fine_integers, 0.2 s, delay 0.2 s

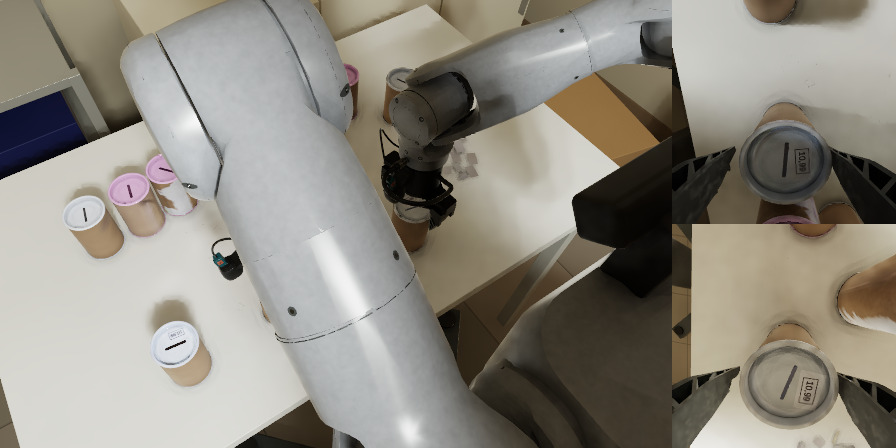R 368 -121 92, -2 -1 -100, 99 14 -2, 81. L 368 148 99, -1 0 -100, 100 -6 -1, 82. Camera 8 273 852, 46 -29 -84, -54 -84 0
36833,-12096,9225,-20601,-23626,304,8106,36823,14837,9897,-22761,-21498,149,8163

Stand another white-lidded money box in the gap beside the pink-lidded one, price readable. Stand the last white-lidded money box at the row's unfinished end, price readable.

39564,-9984,14007,-18413,-25453,36,8259,37038,18974,14215,-21929,-22488,-37,8258
